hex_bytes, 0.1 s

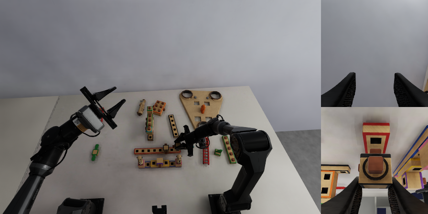R 68 812 381, -72 70 -3, 4 0 -100, 31. L -156 411 371, 76 -16 63, 48 79 -38, 46. Camera 887, -2 79 62, 100 3 0

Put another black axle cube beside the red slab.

8097FC8068077F97F9FFF8008008008008008008B6
